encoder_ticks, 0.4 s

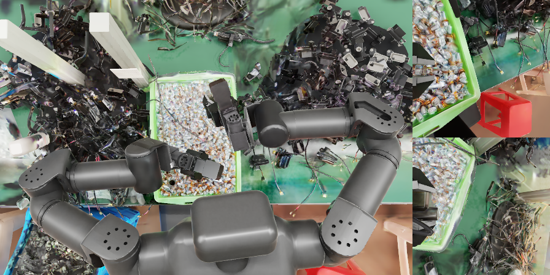R joints -69 -41 93 -129 -110 12 -73, 392 -6 216, 61 23 -76, 33 -94 -3, 38. L joints -50 55 -84 -149 20 54 -39, 169 18 161, -22 -53 -82, -93 37 0, 15. Camera 190 36 1321, 7 -1 -100, -8 -100 0
1260,1580,3101,586,792,2184,1222,38,1478,2675,1097,356,2278,2667,1603,15

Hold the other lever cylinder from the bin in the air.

1205,1368,3238,426,1238,2354,1462,0,1510,2672,1260,429,2481,2659,1609,0
